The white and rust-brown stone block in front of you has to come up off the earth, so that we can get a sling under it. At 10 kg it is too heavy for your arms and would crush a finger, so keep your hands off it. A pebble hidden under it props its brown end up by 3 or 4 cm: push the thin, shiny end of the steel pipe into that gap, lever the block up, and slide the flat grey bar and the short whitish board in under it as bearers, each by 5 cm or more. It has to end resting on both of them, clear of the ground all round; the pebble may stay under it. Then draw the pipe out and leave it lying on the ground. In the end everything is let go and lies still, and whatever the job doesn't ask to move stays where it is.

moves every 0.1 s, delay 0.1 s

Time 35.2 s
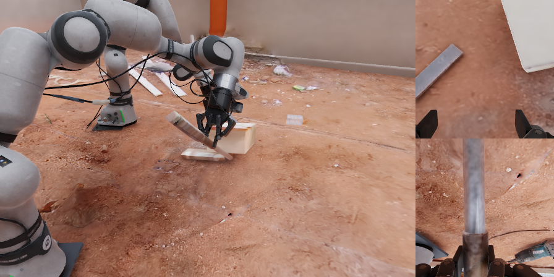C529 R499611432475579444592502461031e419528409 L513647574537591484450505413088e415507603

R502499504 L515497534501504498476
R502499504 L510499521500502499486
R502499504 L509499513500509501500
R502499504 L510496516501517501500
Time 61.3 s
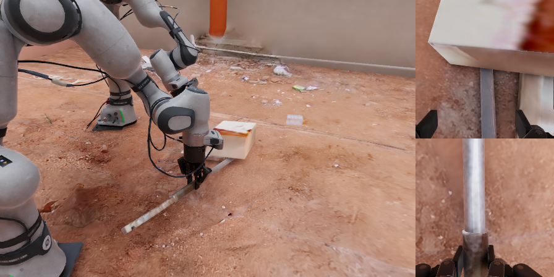C529 R484656435494600495580502440031e410512395 L484637537550586489485496401090e396500588

hold
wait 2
R501492501498501501490
R501485501497501502490
R501481502496500503490
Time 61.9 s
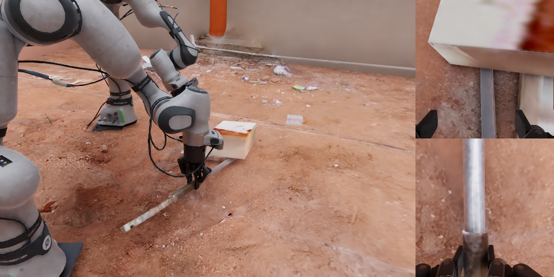C529 R484655435492600494579502439031e410512395 L484637537550586489485496401090e396500588

R501484501496500503490
R501489500496500502490
R502490501496500502490
R502490501497500502490
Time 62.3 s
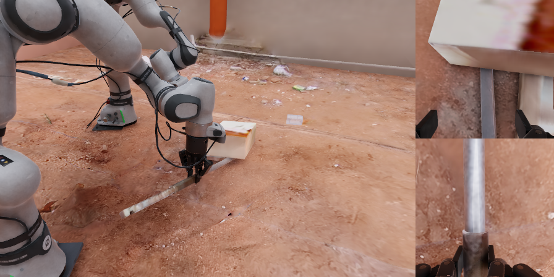C529 R484649435489599489579502439031e409511394 L484637537550586489485496401090e396500588

R502489501497500502490
R502487502497500502490
R502486502497500502490
R502486502497500502490
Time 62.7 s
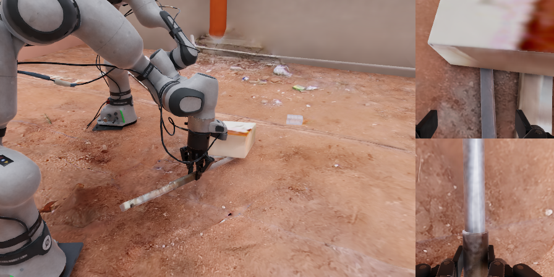C529 R485646436486598485579502439031e410512395 L484637537550586489485496401090e396500588

R502486502497500502490
R502484503496500502490
R503482503496500503490
R503481504495500503490
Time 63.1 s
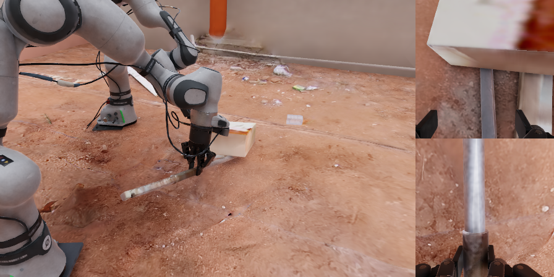C529 R486642437483597481579502439031e410513396 L484637537550586489485496401090e396500588

R503480504495500503490
R504478505495500503490
R504478506496500503490
R504478506496500503490
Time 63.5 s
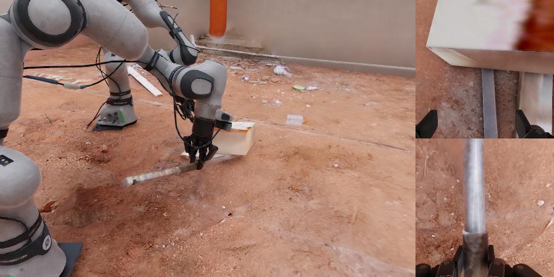C529 R487636438479594475579502439031e411515398 L484637537550586489485496401090e396500588

R504478507496500503490
R504478508496500503490
R505478508496500503490
R505479509496500503490
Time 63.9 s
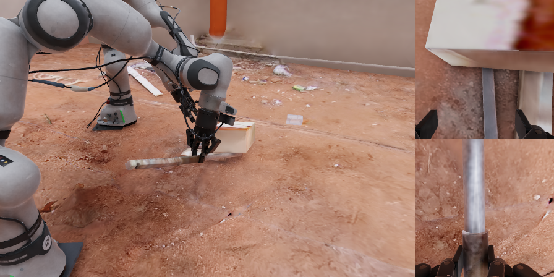C529 R488630439474592470579502439031e414517401 L484637537550586489485496401090e396500588

R505479509496500503490
R505480510496500503490
R505480511496500503490
R505481511496500503490
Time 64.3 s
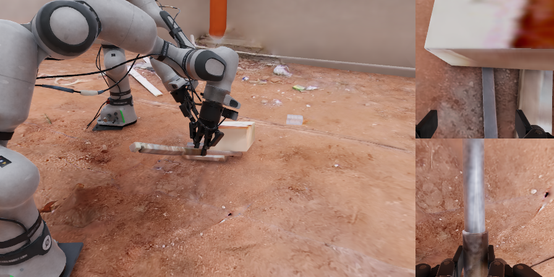C529 R490624441470589464579502439031e417522405 L484637537550586489485496401090e396500588

R506481512496500503490
R504487510
R502493507e504502499
R500497505e501497496
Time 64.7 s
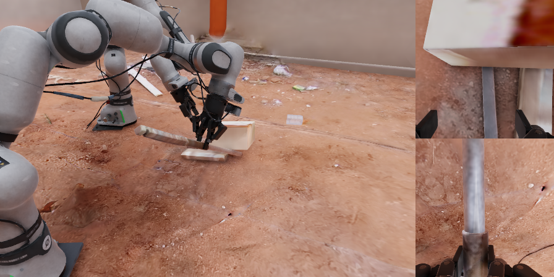C529 R492620443467585460579501438031e420527408 L484637537550586489485496401090e396500588

R500497505
R501497505
R501496505
R501496505
R501496506
R501496506 L506514497500499502463
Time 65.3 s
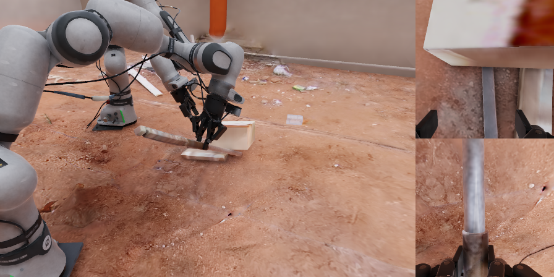C529 R491620443467585460579502438031e421526407 L484637537550586489485496401090e398500589

R501496505 L512527493500499503463
R501496505 L516536490500499504466
R501496505 L511521494499499502476
R501496505 L510517494500499501485
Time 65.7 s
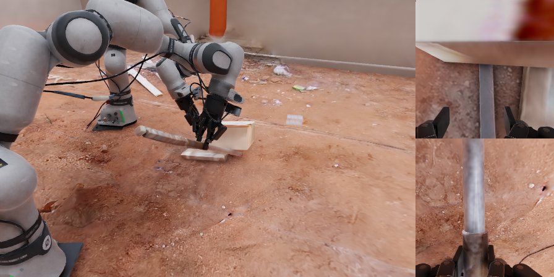C529 R491620443467585460579502438031e421526407 L489647534546588490487495401062e412505593

R501496505 L511521493500499502495
R501496505 L513529491500499503500
R501496505 L514529494499499503500
R501496505 L513520496500499501500
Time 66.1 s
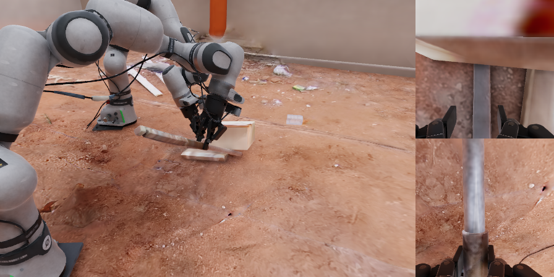C529 R491620443467585460579502438031e421526407 L493657532543590490489495401052e424512595

R501496505 L509517494500499501500
R501496505 L507515495
R501496505 L508511498
R501496505 L507509500
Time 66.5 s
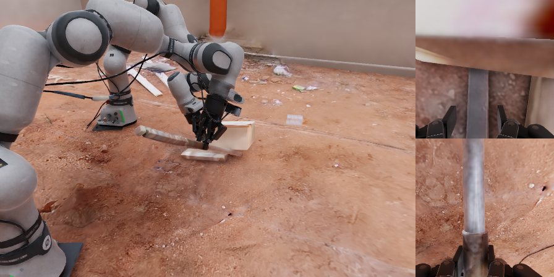C529 R491620443467585460579502438031e421526407 L497664530542590491490494401052e432519596

R501496505 L505507499
R501496505 L503506498
R501496505 L503506499
R501496505 L503506500
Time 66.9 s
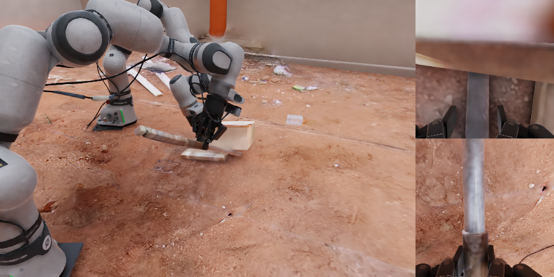C529 R491620443467585460579502438031e421526407 L499667529542590490490494401052e435521596

R501496505 L502506500
R501496505 L501507499
R501496505 L500504499500501500460
R501496505 L500502500500501500460
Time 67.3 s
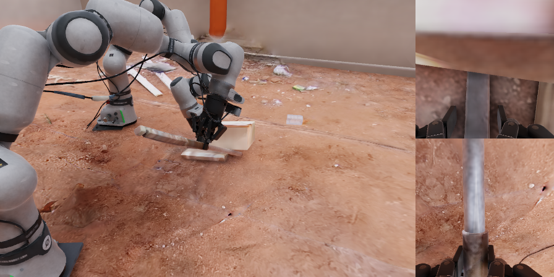C529 R491620443467585460579502438031e421526407 L499670529542590490490494401051e437523596

R501496505 L500499501500500500460
R501496505 L500499501500500500461
R501496505 L500499501500500500471
R501496505 L500499501500500500472
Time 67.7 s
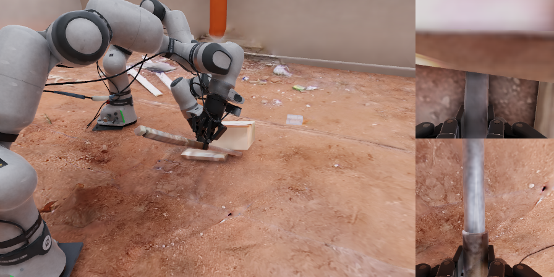C529 R491620443467585460579502438031e421526407 L499670529542590490489494401028e437524596

R501496505 L500499501500500500472
R501496505 L500499500500500499472
R501496505
R501496505
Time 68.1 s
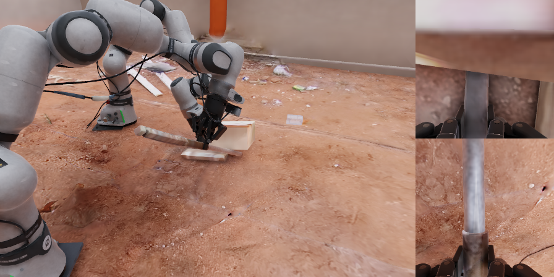C529 R491620443467585460579502438031e421526407 L499670529542590490489494401028e437524596

R501496505
R501496505
R501496505
R501496505
R501496505
R501496505
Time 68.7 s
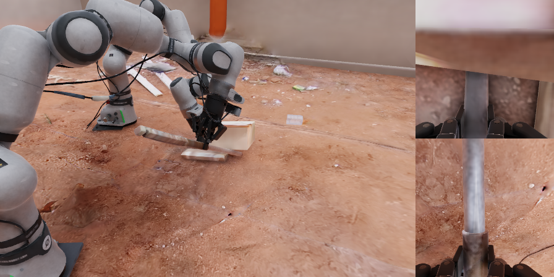C529 R491620443467585460579502438031e421526407 L499670529542590490489494401028e437523596

R501496505
R501496505
R501496505
R501496505
R501496505 L502500502500496500490
R501496505 L505500503500492500490
R501496505 L504500502501495501490
R501496505 L502501502
R501496505 L502502505500499501490
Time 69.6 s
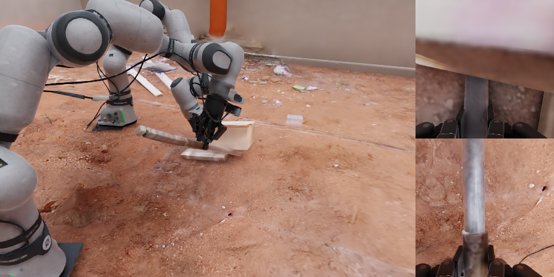C529 R491620443467585460579502438031e421526407 L501669530543590493496495400028e437523596

R501496505 L503502507
R501496505 L503501505
R501496505 L503501505
R501496505 L505502507500499500490
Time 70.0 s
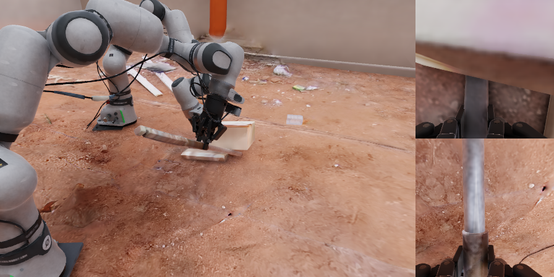C529 R491620443467585460579502438031e421526407 L501670532543590494497494400028e437523596

R501496505 L504502507
R501496505 L504501506
R501496505 L503501505
R501496505 L503501505
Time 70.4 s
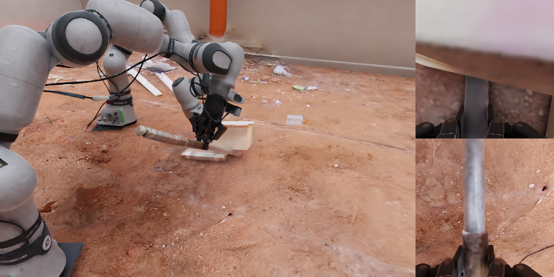C529 R491620443467585460579502438031e421526407 L502670532543590493497494400028e437524597

R501496505 L503501505
R501496505 L503501505
R501496505 L503501505
R501496505 L503501505
R501496505 L502501503501499500520
R501496505 L501500501501499500520
R501496505 L501500501501499500520
R501496505 L497502500500500501512
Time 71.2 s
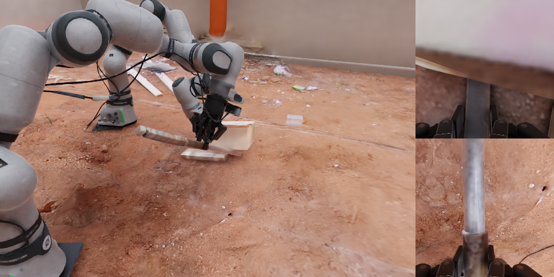C529 R491620443467585460579502438031e421526407 L503669532543590494498495400040e436523596

R501496505 L487488503500500501540
R501496505 L479471505500500501540
R501496505 L475458507501502498538
R501496505 L476460508501505497529
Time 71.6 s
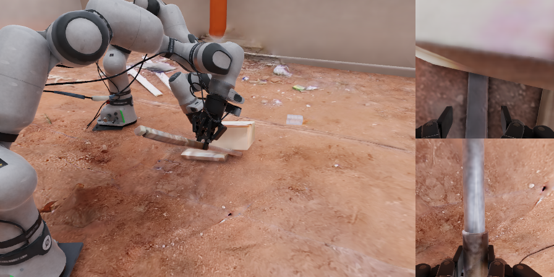C529 R491620443467585460579502438031e421526407 L498661533544590494497494400065e429517595

R501496505 L476466507500506497520
R501496505 L478465509500505497511
R501496505 L478462508501505497500
R501496505 L476462506501505497500
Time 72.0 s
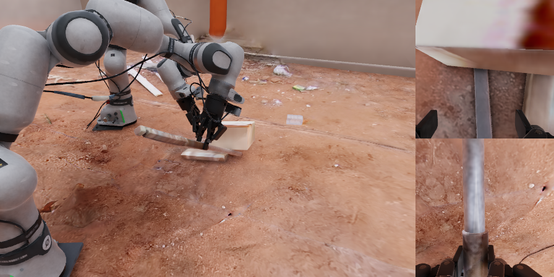C529 R491620443467585460579502438031e421526407 L489644535549587490488496401090e409504592

R501496505 L486479505500503499500
R501496505 L495497504
R501496505 L501508500
R501496505 L501504500
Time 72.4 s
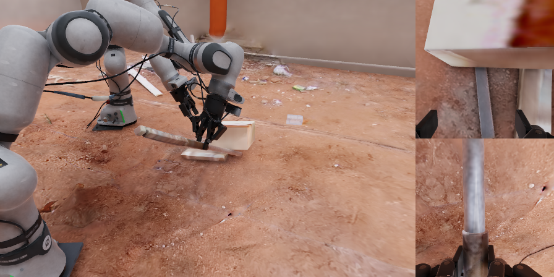C529 R491620443467585460579502438031e421526407 L484636537551586489485496401090e395499588

R501496505
R501496505
R501496505 L499502501
R501496505
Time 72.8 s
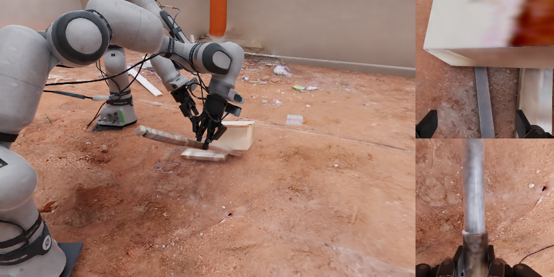C529 R491620443467585460579502438031e421526407 L484637537550586489485496401090e396500588

R501496505
R501496505
R501496505
R501496505
R499500503502499498490
R497504501504499497490
R495510498505499496490
R494511497505500496490
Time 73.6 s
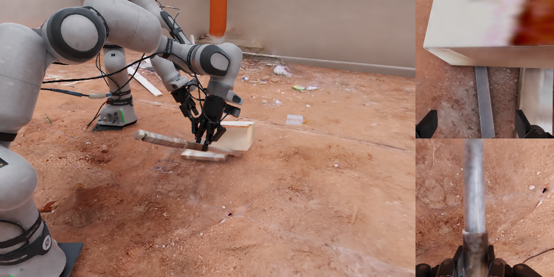C529 R491622442469587462579502438031e419524405 L484637537550586489485496401090e396500588

R494514495505500496490
R493516494506500495490
R494518493506499495490
R494517494506499495490
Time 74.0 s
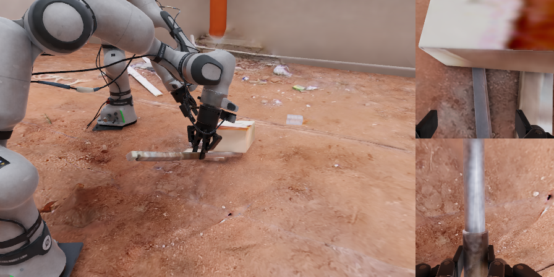C529 R488629440474591469579502438031e415518400 L484637537550586489485496401090e396500588

R495516494505499496490
R494517495506500496490
R495518495506500496490
R495518495506500495490
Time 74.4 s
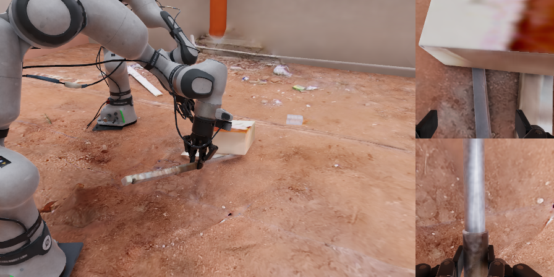C529 R486637437479595477579502439031e412513396 L484637537550586489484496401090e396500588

R496518496506499495490
R496517496506500496490
R496517497506500496490
R497517497506500496490
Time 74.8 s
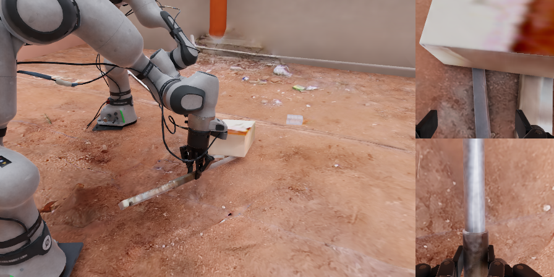C529 R484646435486598485579502439031e410511394 L484637537550586489484496401090e396500588

R498510498504500498490
R497510498503499498490
R498510500503499498490
R497514499504500497490
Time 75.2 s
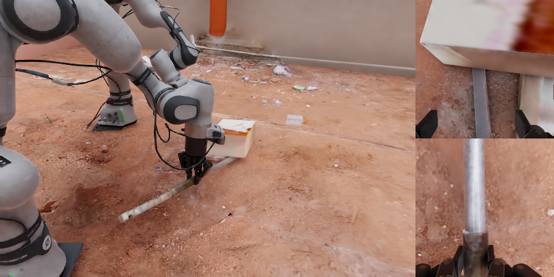C529 R484651434490599490579502439031e410511393 L484637537550586489484496401090e396500588

R498509498
R500506499
R500505500502499499490
R499508500
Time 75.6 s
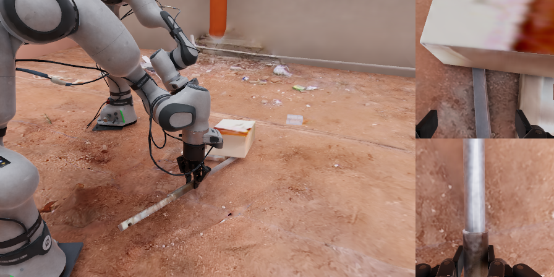C529 R483654433492599493579502439031e410511393 L484637537550586489484496401090e396500588

R499509498502500498490
R499508499
R500507500502500499490
R500504500e504500497
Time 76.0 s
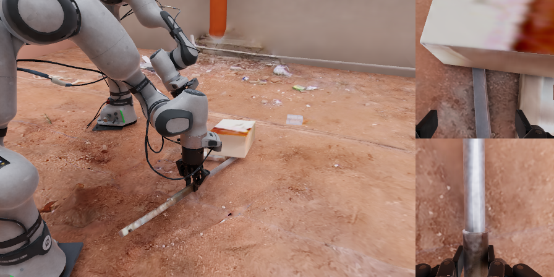C529 R483658433494600495579502439031e411511393 L484637537550586489484496401090e396500588

hold
hold
hold
hold
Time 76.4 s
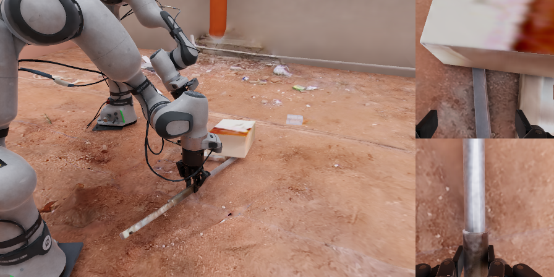C529 R483658433494600497579502439031e412512393 L484637537550586489484496401090e396500588

hold
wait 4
R494501492
R489501485501500499490
R483502475502500498490
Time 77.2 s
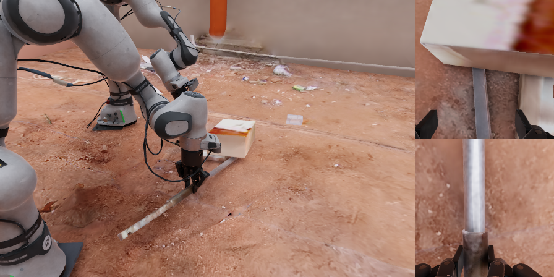C529 R482659431494600496579503439031e411511392 L484637537550586489484496401090e396500588

R481504471503499498490
R488503482
R490504483502499498490
R489505480503499498490
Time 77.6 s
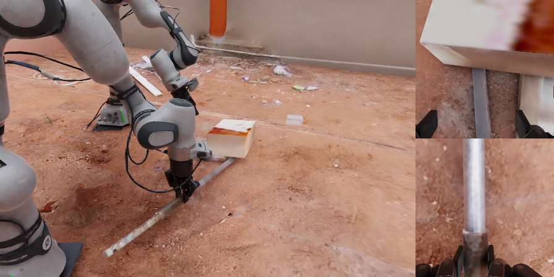C529 R475660422496600499580502440031e408507385 L484637537550586489484496401090e396500588

R486506478
R489508477503499498490
R496508485504498496490
R495509486503499497490
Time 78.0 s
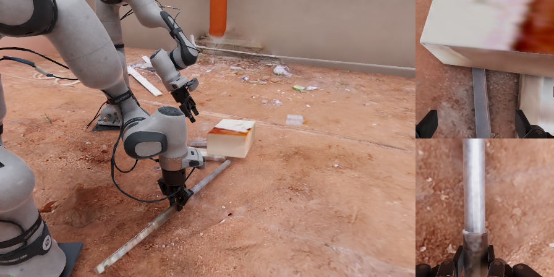C529 R470662413499600502581503441031e407505382 L484637537550586489484496401090e396500588

R495509486502499498490
R500506491503499498490
R500508489503499498490
R498508490
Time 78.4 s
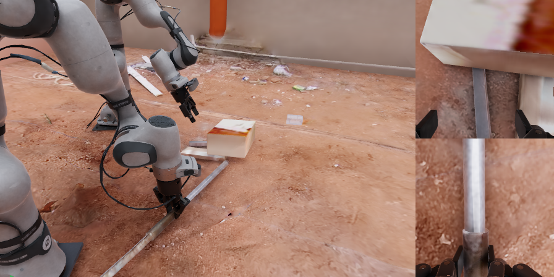C529 R468666408501600506582503443031e408506381 L484637537550586489484496401090e396500588

R500506495502499498490
R500504496502499498490
R500505492
R500505493
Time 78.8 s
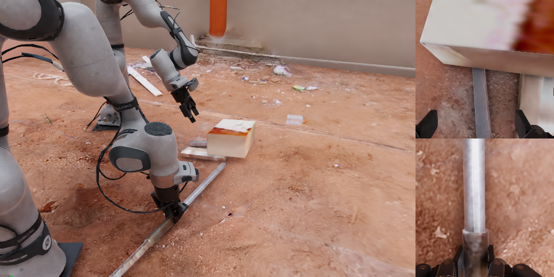C529 R467668405502600508583503444031e410506381 L484637537550586489484496401090e396500588

R501505498501499498490
R502507500
R502506499
R502504499
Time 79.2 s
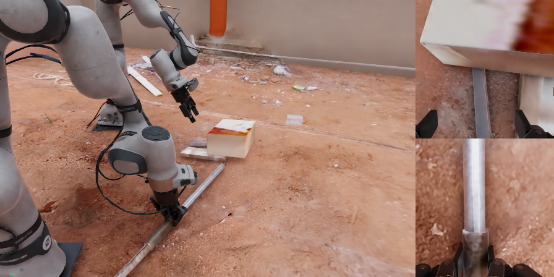C529 R467670404503600510583503445031e412507381 L484637537550586489484496401090e396500588

R501501499
R501501498
R501501498
R501501498
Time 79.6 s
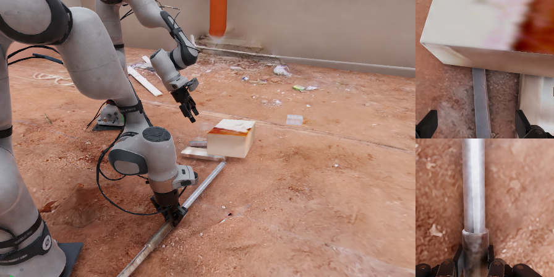C529 R467670404503600509583503445031e413508382 L484637537550586489484496401090e396500588

hold
hold
hold
hold
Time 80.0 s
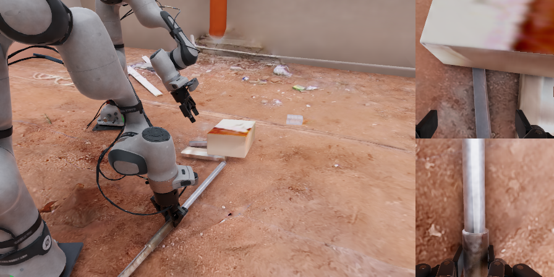C529 R467670404503599509583502445031e413508382 L484637537550586489484496401090e396500588

R500504499
R500507499
R500507499
R500500500500500500490
hold
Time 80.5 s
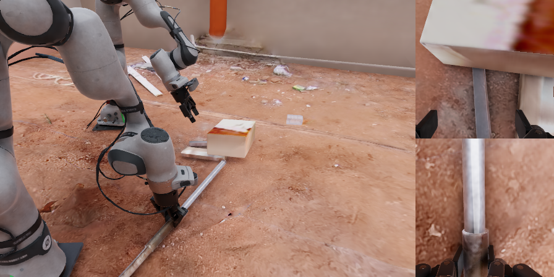C529 R467670404504599510583502445031e413508381 L484637537550586489484496401090e396500588

hold
hold
R500500500500500500527
R500500500500500500528
